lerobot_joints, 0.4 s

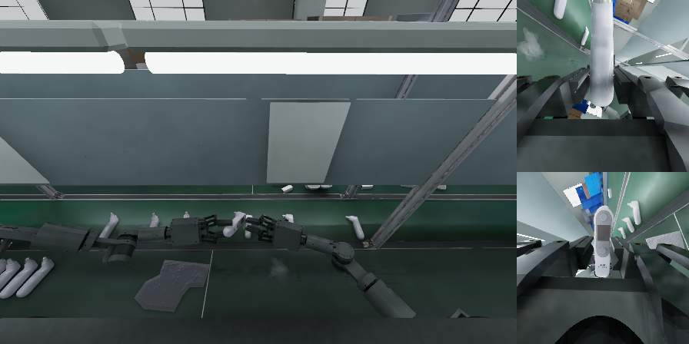R joints 101 -92 -101 -78 93 39 22, 497 33 317, 38 92 -13, -39 3 -92, 24. L joints 57 45 -5 -94 -39 -32 -117, 474 112 328, 15 -98 -11, 40 -4 92, 33. Torso joints 117. Base. Camera 102 1 936, 76 0 -65, 0 -100 0
{"right_j1.pos": 100.9, "right_j2.pos": -91.6, "right_j3.pos": -100.6, "right_j4.pos": -77.6, "right_j5.pos": 93.1, "right_j6.pos": 39.3, "right_j7.pos": 22.5, "right_grip.pos": 32, "left_j1.pos": 57.2, "left_j2.pos": 45.1, "left_j3.pos": -4.5, "left_j4.pos": -94.5, "left_j5.pos": -39.2, "left_j6.pos": -32.1, "left_j7.pos": -117.1, "left_grip.pos": 45, "t1.pos": 117.0, "forward.pos": 0.0, "left.pos": 0.0, "turn_left.pos": 0.0}

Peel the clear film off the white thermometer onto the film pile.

{"right_j1.pos": 100.1, "right_j2.pos": -91.0, "right_j3.pos": -100.4, "right_j4.pos": -78.6, "right_j5.pos": 93.3, "right_j6.pos": 39.5, "right_j7.pos": 22.6, "right_grip.pos": 23, "left_j1.pos": 57.2, "left_j2.pos": 45.1, "left_j3.pos": -4.5, "left_j4.pos": -94.5, "left_j5.pos": -39.2, "left_j6.pos": -32.1, "left_j7.pos": -117.1, "left_grip.pos": 0, "t1.pos": 117.0, "forward.pos": -0.1, "left.pos": 0.0, "turn_left.pos": 0.0}
